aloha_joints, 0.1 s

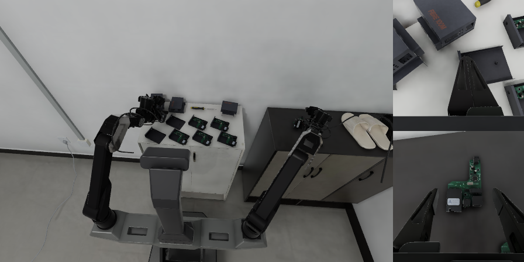R joints -36 141 -110 2 22 -14, 533 -642 64, 82 -15 -56, -18 -98 0, 69. L joints -18 129 -88 -10 -14 12, 538 117 84, 68 -49 -55, -59 -81 -2, 0. Camera -218 -93 934, 60 3 -80, 6 -100 0
[-0.315, 2.256, -1.537, -0.168, -0.252, 0.210, 0.00, -0.637, 2.459, -1.915, 0.041, 0.382, -0.237, 0.65]

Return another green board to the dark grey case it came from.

[-0.315, 2.256, -1.532, -0.166, -0.254, 0.209, 0.00, -0.638, 2.460, -1.885, 0.006, 0.383, -0.242, 0.65]
